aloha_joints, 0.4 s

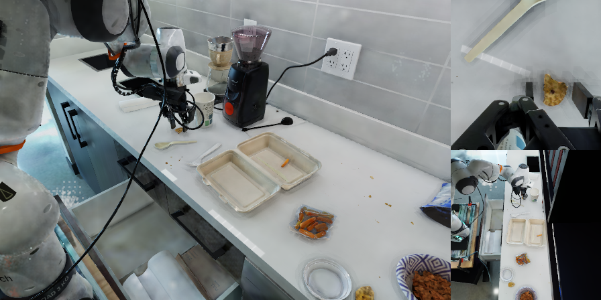R joints 14 29 15 -107 -11 133 14, 560 295 18, -2 -2 -100, -34 94 -1, 48. Camera 32 -481 576, 57 58 -58, 71 -70 0
[0.237, 0.501, 0.269, -1.861, -0.189, 2.322, 0.249, 0.55]

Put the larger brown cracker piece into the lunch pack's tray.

[0.236, 0.503, 0.268, -1.876, -0.190, 2.361, 0.246, 0.54]
